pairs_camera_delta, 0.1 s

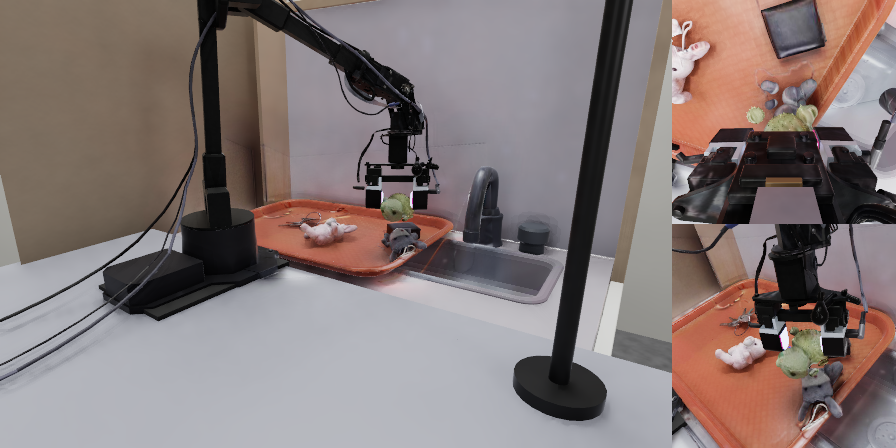R 96 -34 690, 0 99 16, 99 3 -16, 40. Camera 257, -1 -96 -29

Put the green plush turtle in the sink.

position x=+28 y=+11 z=-21 rotation rx=-0.7 ry=+0.5 rz=-0.6 grip=-6
